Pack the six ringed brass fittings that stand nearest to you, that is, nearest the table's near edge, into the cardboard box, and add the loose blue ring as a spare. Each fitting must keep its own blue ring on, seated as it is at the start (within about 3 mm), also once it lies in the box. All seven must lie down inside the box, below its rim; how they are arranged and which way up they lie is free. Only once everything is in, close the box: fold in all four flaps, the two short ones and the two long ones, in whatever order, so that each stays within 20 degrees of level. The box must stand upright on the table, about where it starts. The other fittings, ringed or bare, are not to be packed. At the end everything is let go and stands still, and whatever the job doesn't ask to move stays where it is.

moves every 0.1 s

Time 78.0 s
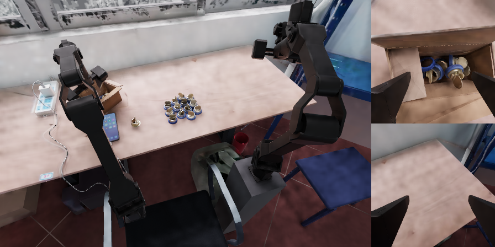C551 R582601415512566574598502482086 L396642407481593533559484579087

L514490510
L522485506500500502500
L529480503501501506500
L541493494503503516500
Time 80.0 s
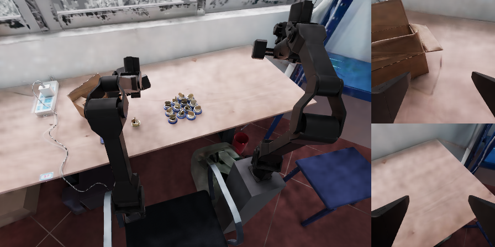C551 R582601415512566574598502482086 L431648420454561564582502557087

L522531541508509505500
L515524532506506504500
L510515520504504503500
L504504510503501501500
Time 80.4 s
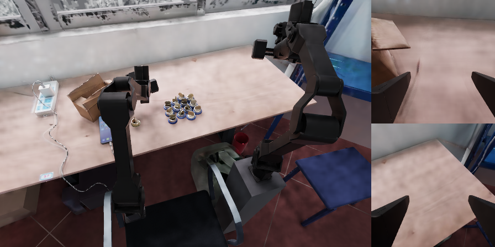C551 R582601415512566574598502482086 L437657431457554572586502550087

L501501503
hold
hold
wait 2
L494499506500499500500
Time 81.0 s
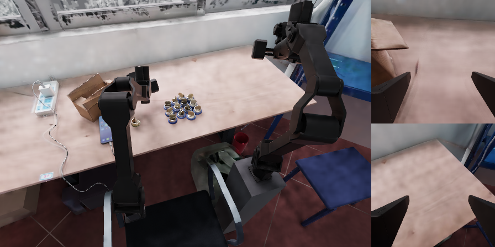C551 R582601415512566574598502482086 L437657432456553573586502551087

L487500511500498500500
L481497516500497500500
L480498516500496500500
L487491510
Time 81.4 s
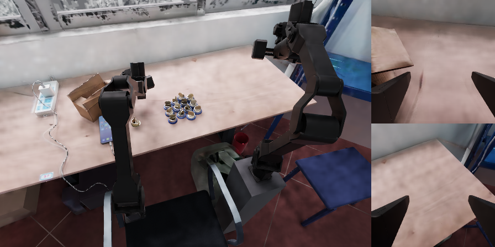C551 R582601415512566574598502482086 L430657437454553571584502554087

L494483503
L499479499
L499478497
L501476496500500499500
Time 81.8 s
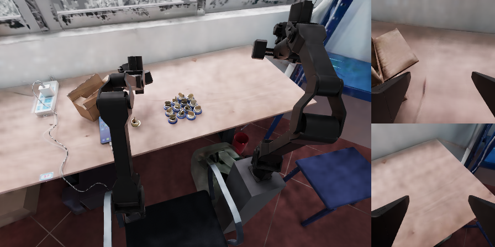C551 R582601415512566574598502482086 L429651437453554570584502555087

L505477494498500498500
L510476493495499496500
L515475493493499495500
L511474492490496493500
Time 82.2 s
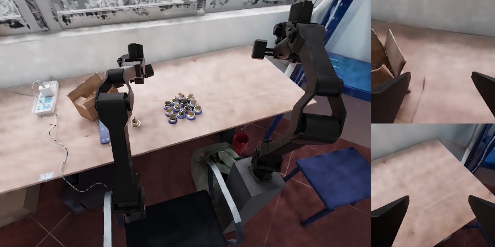C551 R582601415512566574598502482086 L433640435455561565583502556087

L505473491488494492500
L484481490493489493500
L465492489497486496500
L451499488500483496500
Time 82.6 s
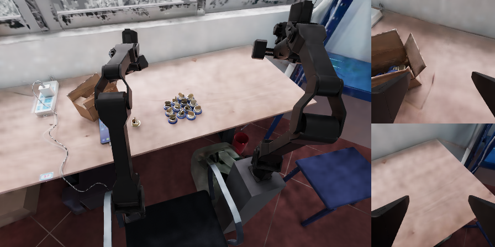C551 R582601415512566574598502482086 L425634431451570552573501568087

L446500486500482496500
L461498490501487497500
L474499493501492498500
L490500498501497499500
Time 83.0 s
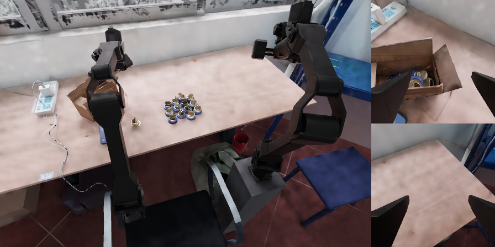C551 R582601415512566574598502482086 L411633427445572544561498579087

L497501500
hold
hold
hold
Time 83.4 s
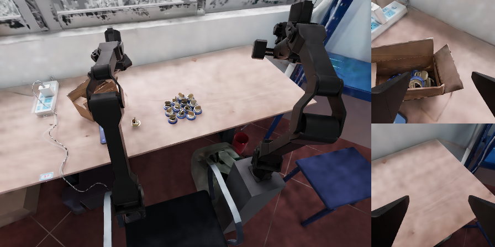C551 R582601415512566574598502482086 L411633427445572544561498579087

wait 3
L493499494498500493500
L487498489497501487500
L480501484496500480500
L478505483495499476500
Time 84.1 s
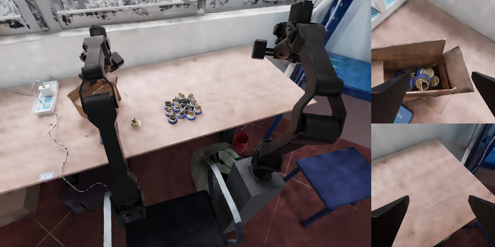C551 R582601415512566574598502482086 L405633423461583540559489580087

L487516487494500481500
L495525493495500487500
L506517495496500492500
L512505492497500494500
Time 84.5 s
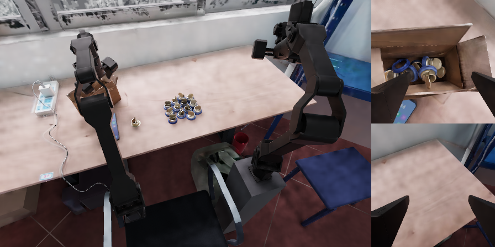C551 R582601415512566574598502482086 L404640419476591534555484582087

L517496489498500496500
L519495489498500497500
L515497492499500501500
L511497494500499505500
